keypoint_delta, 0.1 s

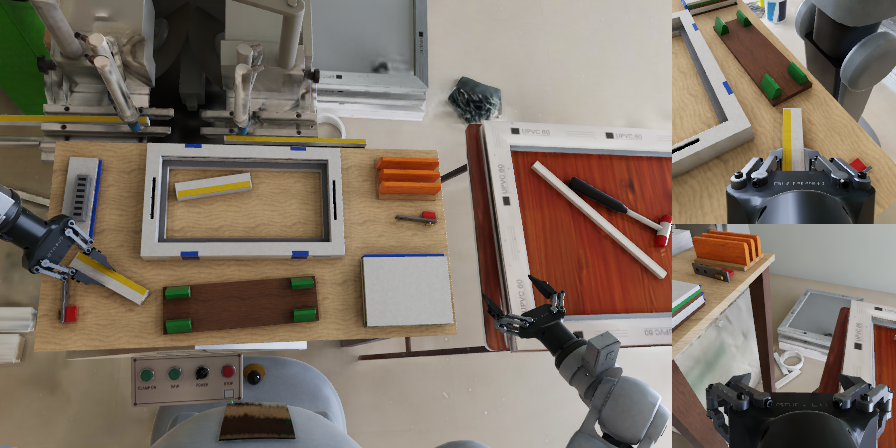R 475 910 157, -29 60 75, 93 0 36, 102. L -233 844 141, 57 76 -30, -46 -1 -89, 26. Camera 1068, 15 95 27, 99 -16 0

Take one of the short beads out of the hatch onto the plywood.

L498499502513502525488502479
